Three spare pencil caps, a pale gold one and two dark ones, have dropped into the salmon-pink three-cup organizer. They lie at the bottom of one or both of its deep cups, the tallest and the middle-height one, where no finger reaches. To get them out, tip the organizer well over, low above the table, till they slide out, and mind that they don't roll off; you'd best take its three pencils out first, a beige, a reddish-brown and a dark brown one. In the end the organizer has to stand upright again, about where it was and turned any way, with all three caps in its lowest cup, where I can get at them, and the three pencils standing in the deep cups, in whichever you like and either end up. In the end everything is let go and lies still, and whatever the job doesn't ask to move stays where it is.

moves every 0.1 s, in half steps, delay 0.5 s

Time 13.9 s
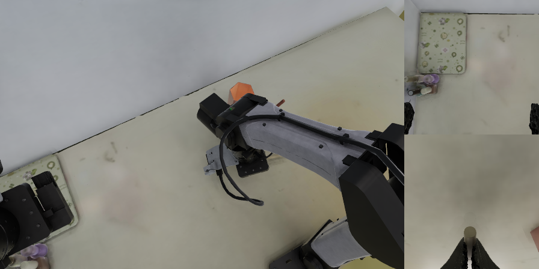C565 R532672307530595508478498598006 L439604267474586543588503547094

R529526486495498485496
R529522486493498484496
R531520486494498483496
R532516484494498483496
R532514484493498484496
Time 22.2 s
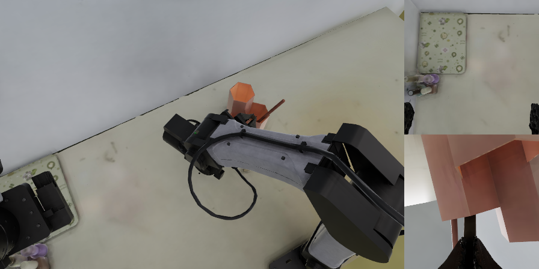C565 R531647328556546569435473571008 L439604267474586543588503547094

R494420448489500502493
R500444457489502502493
R503470469491502501494
R507494477489502500494
R501500481490502503494
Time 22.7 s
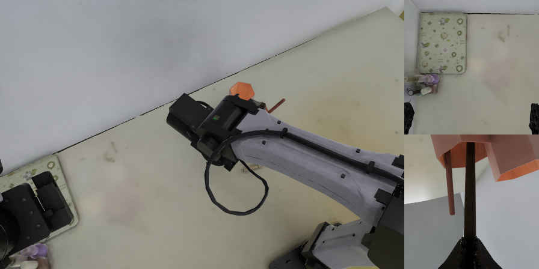C565 R530633325552550569434473570008 L439604267474586543588503547094

R498500484492502503494
R495500485493502506494
R494500489496500505494
R494500493
hold
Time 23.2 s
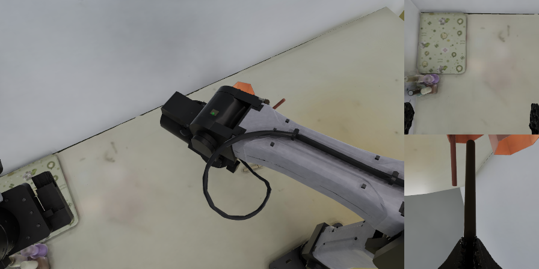C565 R531626322553550568433475570008 L439604267474586543588503547094

hold
hold
hold
hold
R505460526
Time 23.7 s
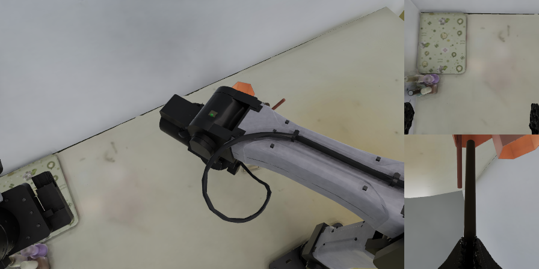C565 R530626320553553566434476571008 L439604267474586543588503547094

R513422550
R519404584
R530414604496500494494
R528452605488498498494
R513484606484496509494
R499508590482494512494
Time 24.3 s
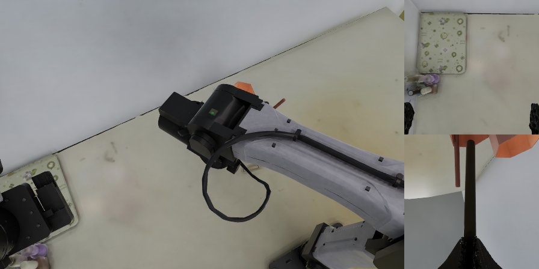C565 R529621322550554567435472571008 L439604267474586543588503547094

R493522583482496523494
R492528581483498534494
R497540580481502542494
R498550577481504548494
R497562568480504550494
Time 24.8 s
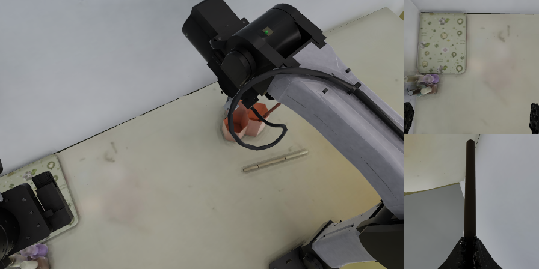C565 R538606340550560563442470576008 L439604267474586543588503547094

R494568564482504551494
R493574557483504554494
R491574557485504554494
R491576552488506558494
R491582550488508560494
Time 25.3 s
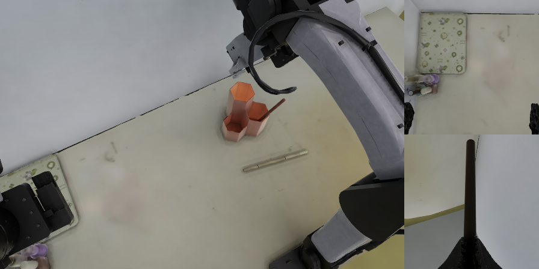C565 R542611351537577552456465583008 L439604267474586543588503547094

R490590543486510559494
R490594541486510559494
R488596536486510559494
R489594534488510560494
R490592532487510561494
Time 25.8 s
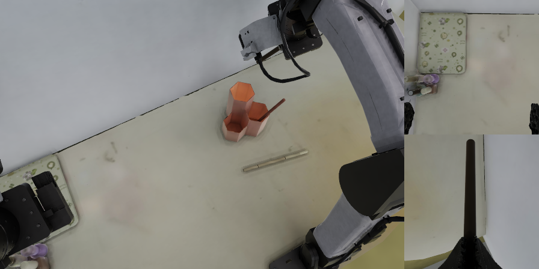C565 R546619355518589542472464589008 L439604267474586543588503547094

R490590532489510562494
R488588530489510562494
R488588525489510562494
R487584523489510562494
R490584520489510562494
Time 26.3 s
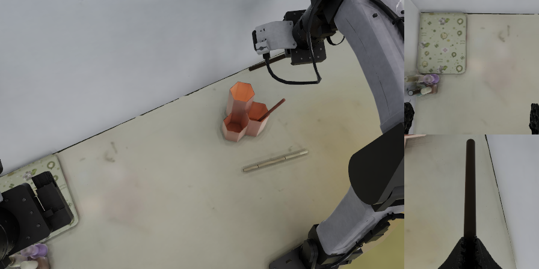C565 R549633357493595531491469595008 L439604267474586543588503547094

R491582518491510563494
R490582515491510563494
R489580513491512563494
R489578511490512565494
R490580509492510559494
